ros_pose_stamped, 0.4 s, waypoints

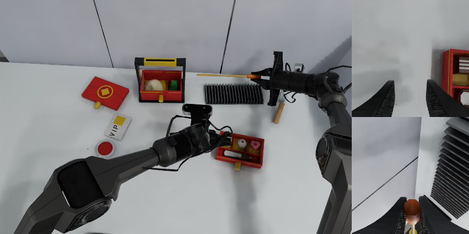R 594 -266 95, 54 65 -54, -70 0 -71, 14. L 380 -96 65, 46 -14 -88, -10 -99 10, 32. Camera 11 -37 827, 50 2 -87, 5 -100 0
right_pose: {position: {x: 0.5940, y: -0.2664, z: 0.0948}, orientation: {x: -0.708, y: 0.518, z: -0.029, w: 0.480}}
right_gripper: {position: 0.0136}
left_pose: {position: {x: 0.3801, y: -0.0962, z: 0.0651}, orientation: {x: 0.969, y: -0.036, z: 0.238, w: 0.063}}
left_gripper: {position: 0.0317}

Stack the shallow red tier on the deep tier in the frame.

right_pose: {position: {x: 0.5940, y: -0.2664, z: 0.0948}, orientation: {x: -0.707, y: 0.518, z: -0.029, w: 0.480}}
right_gripper: {position: 0.0000}
left_pose: {position: {x: 0.2924, y: -0.1979, z: 0.0618}, orientation: {x: 0.962, y: -0.065, z: 0.240, w: 0.115}}
left_gripper: {position: 0.0323}
